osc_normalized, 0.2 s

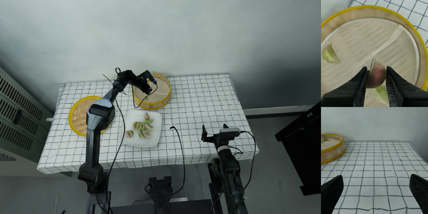R 179 -295 158, 96 -2 -27, -2 -100 1, 99. L 499 24 114, 30 -48 -83, -90 -44 -7, 26. Camera -176 -9 916, 55 -3 -83, -8 -100 -2

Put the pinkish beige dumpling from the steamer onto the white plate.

[0.000, 0.000, 0.000, 0.000, 0.000, 0.000, -1.00, -0.147, 0.096, 0.012, 0.060, 0.038, 0.021, 0.59]
